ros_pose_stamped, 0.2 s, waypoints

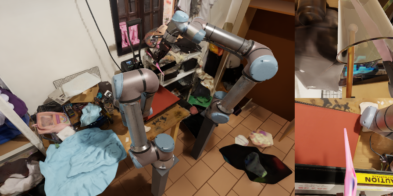R 349 67 490, 33 23 -92, -16 97 18, 21. L 602 333 160, 92 -2 -40, 4 100 4, 6. Camera -302 691 1018, 56 -47 -69, -64 -76 0
right_pose: {position: {x: 0.3492, y: 0.0671, z: 0.4901}, orientation: {x: -0.062, y: 0.977, z: 0.105, w: 0.175}}
right_gripper: {position: 0.0210}
left_pose: {position: {x: 0.6016, y: 0.3332, z: 0.1596}, orientation: {x: 0.029, y: 0.835, z: 0.005, w: 0.549}}
left_gripper: {position: 0.0055}

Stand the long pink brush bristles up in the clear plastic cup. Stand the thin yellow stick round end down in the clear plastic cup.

right_pose: {position: {x: 0.3491, y: 0.0673, z: 0.4902}, orientation: {x: -0.062, y: 0.977, z: 0.106, w: 0.175}}
right_gripper: {position: 0.0004}
left_pose: {position: {x: 0.5970, y: 0.3348, z: 0.1329}, orientation: {x: 0.032, y: 0.829, z: -0.013, w: 0.559}}
left_gripper: {position: 0.0019}
